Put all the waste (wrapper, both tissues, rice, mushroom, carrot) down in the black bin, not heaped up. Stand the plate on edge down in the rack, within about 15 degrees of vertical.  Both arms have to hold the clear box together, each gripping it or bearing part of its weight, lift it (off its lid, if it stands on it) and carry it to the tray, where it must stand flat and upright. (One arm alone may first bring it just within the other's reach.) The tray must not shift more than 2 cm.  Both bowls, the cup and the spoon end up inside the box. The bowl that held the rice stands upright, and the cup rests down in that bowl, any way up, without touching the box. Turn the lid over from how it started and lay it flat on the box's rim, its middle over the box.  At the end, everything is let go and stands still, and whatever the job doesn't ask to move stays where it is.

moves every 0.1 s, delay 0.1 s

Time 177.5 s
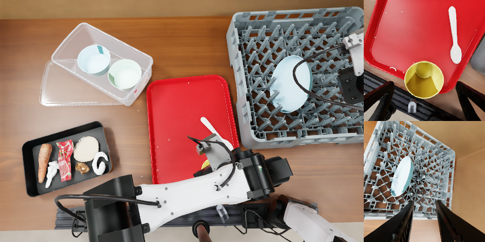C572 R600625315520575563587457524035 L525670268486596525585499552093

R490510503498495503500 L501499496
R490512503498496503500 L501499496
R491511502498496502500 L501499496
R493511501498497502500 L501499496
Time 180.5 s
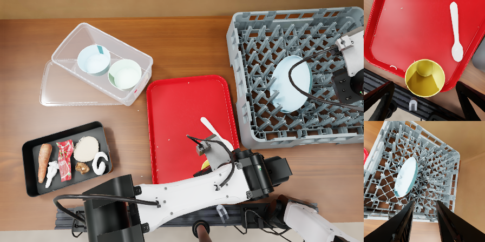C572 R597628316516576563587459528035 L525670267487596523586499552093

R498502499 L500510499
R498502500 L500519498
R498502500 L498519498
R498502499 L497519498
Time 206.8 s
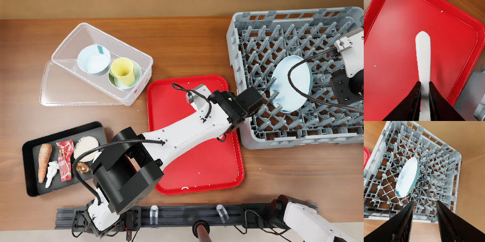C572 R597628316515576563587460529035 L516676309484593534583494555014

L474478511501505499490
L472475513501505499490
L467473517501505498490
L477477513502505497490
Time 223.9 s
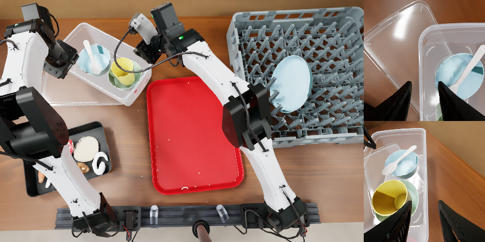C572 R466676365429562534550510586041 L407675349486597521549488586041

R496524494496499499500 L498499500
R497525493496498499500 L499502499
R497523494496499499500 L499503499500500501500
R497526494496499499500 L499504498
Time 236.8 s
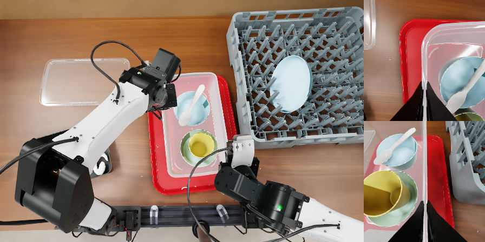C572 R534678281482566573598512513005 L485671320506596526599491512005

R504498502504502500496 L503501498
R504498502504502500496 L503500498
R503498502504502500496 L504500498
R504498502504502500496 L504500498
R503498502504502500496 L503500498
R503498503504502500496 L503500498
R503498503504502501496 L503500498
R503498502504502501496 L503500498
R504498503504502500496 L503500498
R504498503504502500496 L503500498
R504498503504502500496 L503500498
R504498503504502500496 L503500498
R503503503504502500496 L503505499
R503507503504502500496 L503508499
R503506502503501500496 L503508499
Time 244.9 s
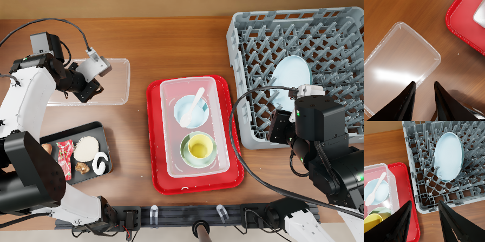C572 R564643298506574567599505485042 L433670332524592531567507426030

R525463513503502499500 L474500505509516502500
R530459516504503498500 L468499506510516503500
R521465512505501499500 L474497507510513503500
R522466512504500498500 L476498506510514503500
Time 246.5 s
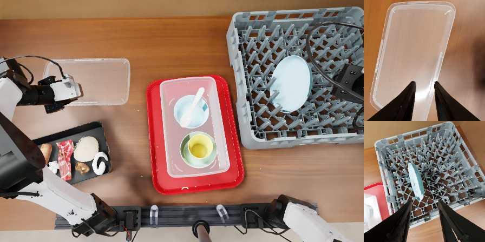C572 R594628315516577562596502473042 L410684331534586538528530409030

R506500507 L498513493
R506500506 L498509495
R502497505 L498506495
R499495504502500499500 L497503496
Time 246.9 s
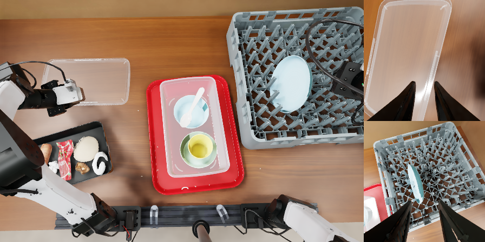C572 R595630316516577562596502473042 L411687330535586537527529408030

R496495504502499499500 L497502496
R495495504502498499500 L497502497
R496495504 L497502497
R499495503 L497502497
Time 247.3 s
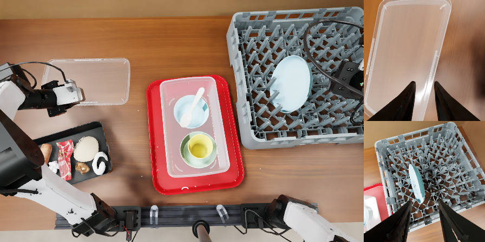C572 R593630316515577562597502474042 L410687330535586537527529408030

R500495503 L497502497
R500495503 L497502497
R500495503 L497501497
R500495503 L498501497
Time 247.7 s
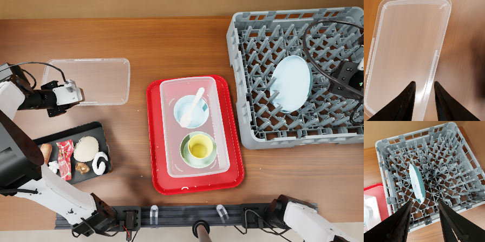C572 R593630316515577562597502475042 L410687330535586538528529408030

R500495503 L500501498
R500495503 L501501498
R501495503
R501496502
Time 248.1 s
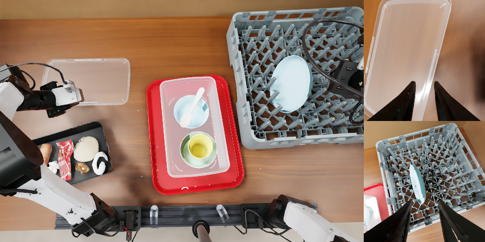C572 R593630317515577562597502475042 L410687330535586538528529408030

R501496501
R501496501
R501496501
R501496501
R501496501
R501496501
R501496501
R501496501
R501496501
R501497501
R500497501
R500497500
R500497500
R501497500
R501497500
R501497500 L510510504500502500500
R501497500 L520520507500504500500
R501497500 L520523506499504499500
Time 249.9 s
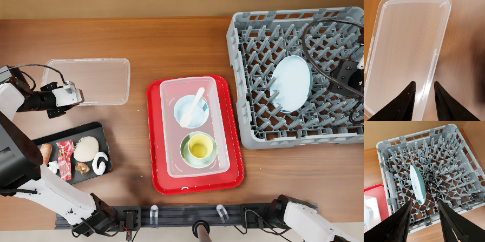C572 R593629317515576563597502475042 L410689330535585539527531409030

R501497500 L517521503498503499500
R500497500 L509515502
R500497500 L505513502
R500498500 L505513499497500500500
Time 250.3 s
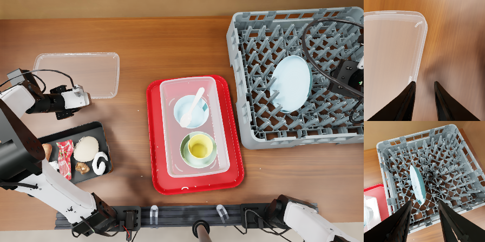C572 R593629317515576563597502475042 L413695330536585538525530408030

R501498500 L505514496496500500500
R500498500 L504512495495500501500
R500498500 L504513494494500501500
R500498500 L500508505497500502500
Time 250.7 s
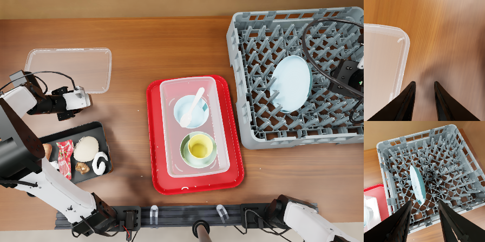C572 R593629317515576563597502475042 L413697330537585537525529408030

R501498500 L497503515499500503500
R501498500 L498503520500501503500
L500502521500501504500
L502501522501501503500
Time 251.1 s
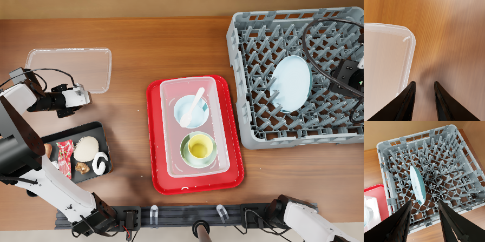C572 R593629317515576563597502475042 L413697334537585538525530408030

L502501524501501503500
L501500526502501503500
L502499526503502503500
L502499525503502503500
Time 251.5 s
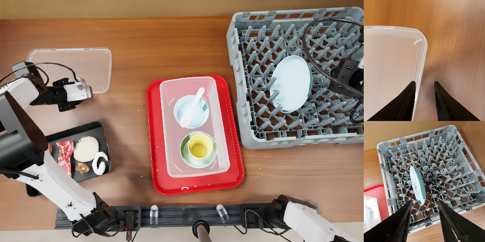C572 R593629317515576563597502475042 L413696340537584540523533408030

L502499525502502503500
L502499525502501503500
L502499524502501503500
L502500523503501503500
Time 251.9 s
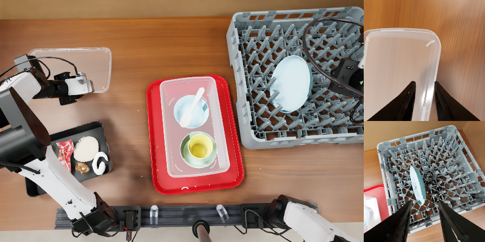C572 R593629317515576563597502475042 L413696346537583541520536409030

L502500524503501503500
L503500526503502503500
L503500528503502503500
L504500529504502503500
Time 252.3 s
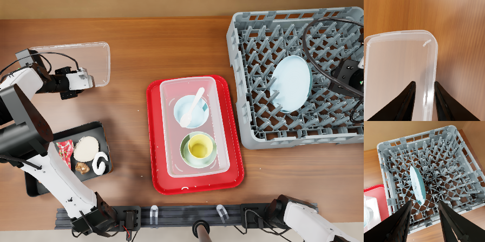C572 R593629317515576563597502475042 L413696352536582544518540410030

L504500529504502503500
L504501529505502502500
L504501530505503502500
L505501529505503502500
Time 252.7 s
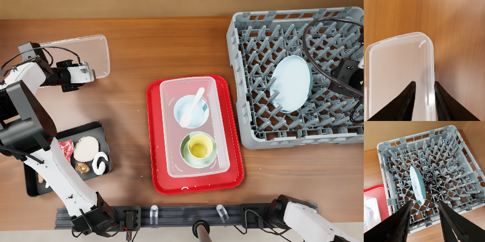C572 R593629317515576563597502475042 L412696360536580548515545412030

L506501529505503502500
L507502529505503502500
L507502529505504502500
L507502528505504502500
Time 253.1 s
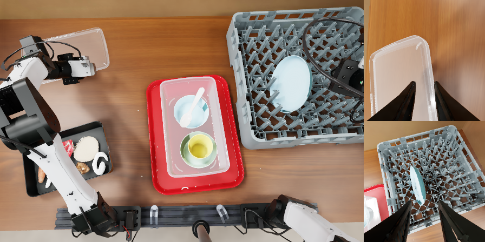C572 R593629317515576563597502475042 L412695367537578551512550415030

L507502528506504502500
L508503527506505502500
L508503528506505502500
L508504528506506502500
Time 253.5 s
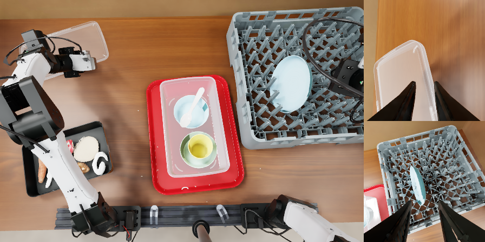C572 R593629317515576563597502475042 L412695375538574555509556418030

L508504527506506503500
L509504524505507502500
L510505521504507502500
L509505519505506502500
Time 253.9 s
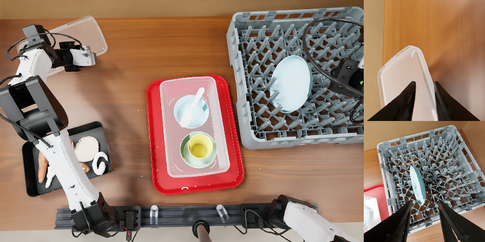C572 R593629317515576563597502475042 L412695380541573555507558419030

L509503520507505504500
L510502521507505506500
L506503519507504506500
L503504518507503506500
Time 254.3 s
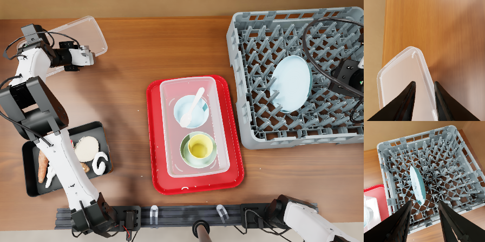C572 R593629317515576563597502475042 L412695380543572555507558419030

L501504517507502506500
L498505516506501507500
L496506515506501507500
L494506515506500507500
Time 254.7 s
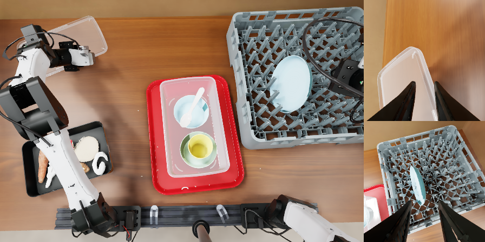C572 R593629317515576563597502475042 L412695380544571555507559419030

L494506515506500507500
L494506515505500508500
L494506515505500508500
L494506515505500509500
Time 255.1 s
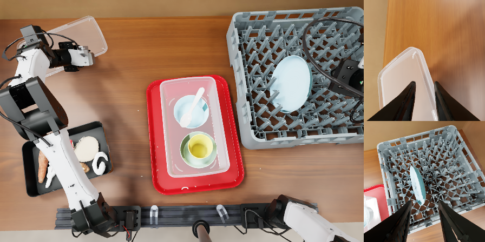C572 R593629317515576563597502475042 L412695380545570556507559420030

L494506515505500509500
L494506515505500509500
L494506515505500509500
L494506515505500509500
L501486504505500505500
L507466494504501502500
L510461493503497505500
L513456497501494508500
L504459503502488512500
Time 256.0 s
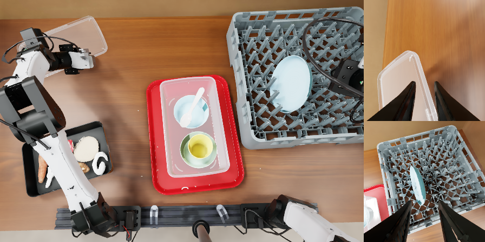C572 R593629317515576563597502475042 L413692376543571556507559420030

L498467505500484514500
L489477501497479514500
L482482500496477514500
L479482499497475514500
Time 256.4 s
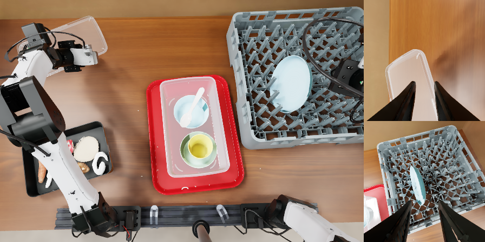C572 R593629317515576563597502475042 L412689375526576559512558419030

L479479500498475515500
L479476500498475515500
L479475501499475516500
L478474500500474516500
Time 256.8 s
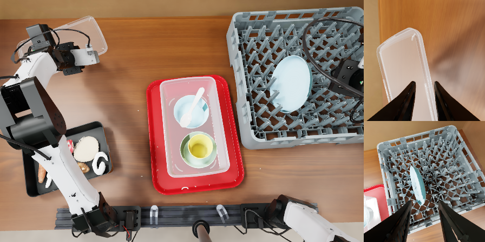C572 R593629317515576563597502475042 L407690373503582557522555419030

L477475499500474516500
L477476502500475516500
L476478506501476516500
L483491502500481512500
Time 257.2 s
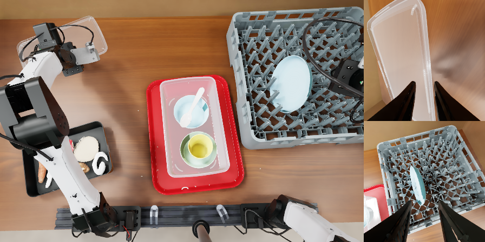C572 R593629317515576563597502475042 L401691371481584551532554422030

L489504498498486509500
L493512499499490506500
L497518500499494505500
L503523496497496502500
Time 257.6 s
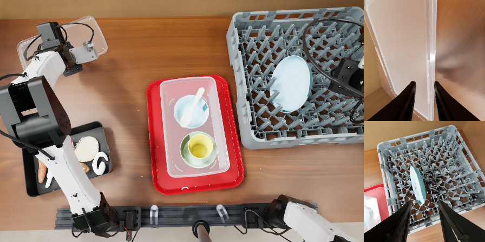C572 R593629317515576563597502475042 L398692371472583548536556425030

L506524493495497501500
L506520494495497501500
L507520493495498500500
L504519497498498501500
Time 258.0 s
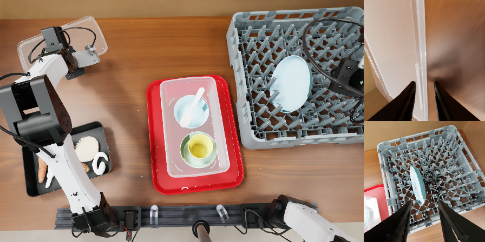C572 R593629317515576563597502475042 L398695370472584546536554424030

L501518501500498503500
L488517499501496504500
L477517495501495504500
L473516495500497504500
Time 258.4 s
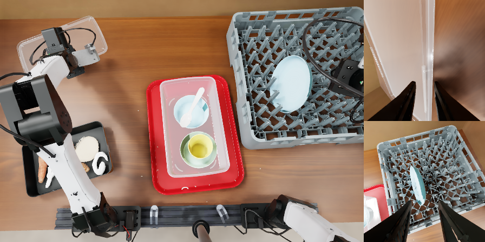C572 R593629317515576563597502475042 L396695372469580552535560428030

L468516494500499505500
L466510499501502506500
L467505504501505506500
L472505505501508505500
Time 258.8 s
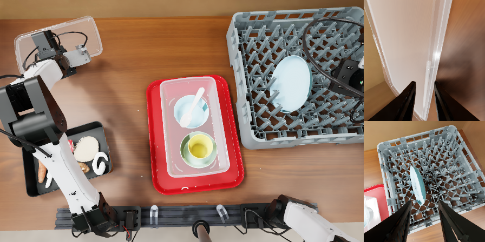C572 R593629317515576563597502475042 L386695373466576556532565431029

L475505506502509504500
L478505506502510504500
L480506507502511503500
L480506506502511503500
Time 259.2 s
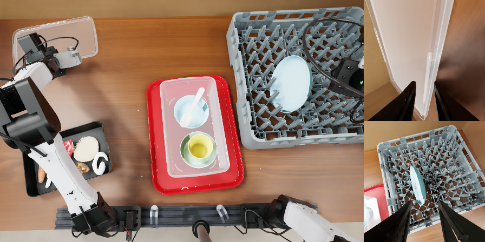C572 R593629317515576563597502475042 L379695374470573562523568431029

L479507505501512503500
L479507504501512502500
L479507504501512502500
L480508503501512502500
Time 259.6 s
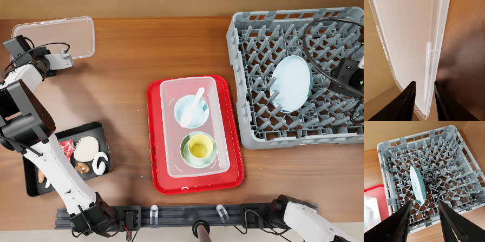C572 R593629317515576563597502475042 L372694375476570567514571431029

L481508504501512502500
L492507510501512501500
L503506516501511500500
L508505515500508499500
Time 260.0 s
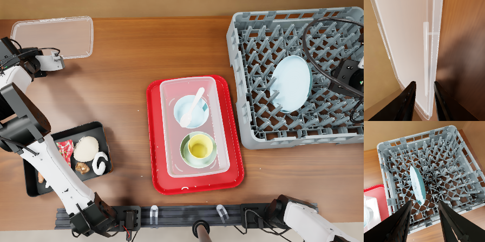C572 R593629317515576563597502475042 L367694377484568572506573432029

L514503514501507499500
L516502513501506499500
L517501512502505499500
L516500512502505499500
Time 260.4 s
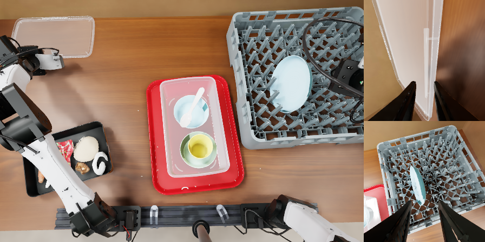C572 R593629317515576563597502475042 L368694379487567573503574432029

L518501512501504499500
L519502511501504499500
L520503511501504499500
L522504511501505498500
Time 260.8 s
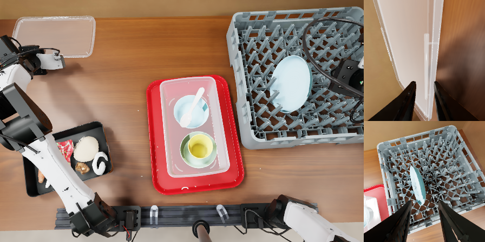C572 R593629317515576563597502475042 L369694379489567573503574433029

L523504511501505498500
L522504511501505498500
L522504511501505498500
L522504511501505498500
L522504511501505498500
L522504511501505498500
L522504510501505498500
L521504510500505498500
L521504510500505498500
L525496516503506499500
L529489522506508500500
L528489521505508500500
L528490520505508500500
L526483520509507500500
L524476520514507501500
L524477518516507501500
L524478518516506500500
